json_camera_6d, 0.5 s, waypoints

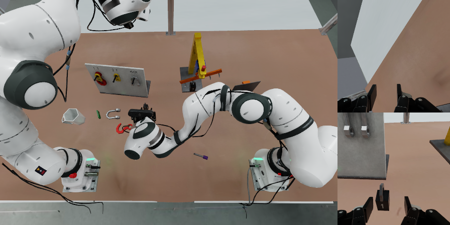R -134 -18 937, 7 -56 82, 100 6 -5, 57. L -263 -496 821, -50 -22 84, 50 72 48, 38. Camera 935, -1 -36 -93
{"right": {"position": [-0.134, -0.018, 0.937], "rotation": [0.025, -0.823, -0.567, 0.997, 0.063, -0.047], "gripper": 0.057}, "left": {"position": [-0.263, -0.496, 0.821], "rotation": [0.712, -0.657, 0.249, 0.497, 0.721, 0.483], "gripper": 0.038}}

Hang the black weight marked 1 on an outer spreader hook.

{"right": {"position": [-0.150, -0.005, 0.945], "rotation": [0.052, -0.848, -0.528, 0.995, 0.090, -0.047], "gripper": 0.057}, "left": {"position": [-0.263, -0.496, 0.821], "rotation": [0.711, -0.657, 0.249, 0.497, 0.721, 0.482], "gripper": 0.037}}
